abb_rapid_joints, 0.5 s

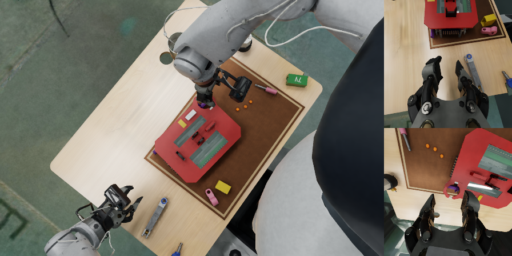R joints 11 -86 -68 -74 -111 -18 -39, 342 -157 130, -27 -4 -96, -19 98 1, 65. L joints 29 -67 60 -23 52 -28 74, 346 232 97, -11 -81 -57, -99 14 0, 30. Camera 224 105 1109, 10 -14 -98, -80 -60 0
T_ROB_R: MoveAbsJ [11.0,-85.9,-68.4,-74.0,-110.5,-17.7,-38.6], vmax, fine, tool0;
T_ROB_R: g_MoveTo 64.8;
T_ROB_L: MoveAbsJ [28.7,-66.6,59.9,-23.0,51.6,-28.0,73.9], vmax, fine, tool0;
T_ROB_L: g_MoveTo 29.9;

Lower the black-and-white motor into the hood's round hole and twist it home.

T_ROB_R: MoveAbsJ [13.1,-81.6,-75.0,-75.0,-117.3,-8.7,-37.5], vmax, fine, tool0;
T_ROB_R: g_MoveTo 65.7;
T_ROB_L: g_MoveTo 30.4;
